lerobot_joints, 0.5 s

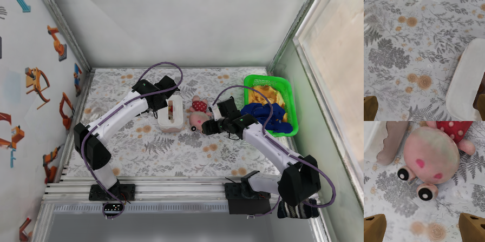R joints 27 70 50 -38 -7 7, 268 -148 139, 42 34 -84, 40 -90 -17, 66. L joints -42 100 100 -79 -36 -63, 327 143 229, 49 33 -81, 44 -89 -9, 93. Camera -164 -1 952, 49 -1 -87, -1 -100 1
{"right_j1.pos": 26.7, "right_j2.pos": 70.0, "right_j3.pos": 50.4, "right_j4.pos": -37.7, "right_j5.pos": -6.8, "right_j6.pos": 6.9, "right_grip.pos": 71, "left_j1.pos": -42.2, "left_j2.pos": 99.6, "left_j3.pos": 99.8, "left_j4.pos": -79.1, "left_j5.pos": -36.1, "left_j6.pos": -63.0, "left_grip.pos": 100}

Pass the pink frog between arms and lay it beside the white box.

{"right_j1.pos": 26.3, "right_j2.pos": 69.0, "right_j3.pos": 51.4, "right_j4.pos": -41.6, "right_j5.pos": -7.7, "right_j6.pos": 5.8, "right_grip.pos": 71, "left_j1.pos": -42.2, "left_j2.pos": 99.6, "left_j3.pos": 99.8, "left_j4.pos": -79.1, "left_j5.pos": -36.1, "left_j6.pos": -63.0, "left_grip.pos": 100}
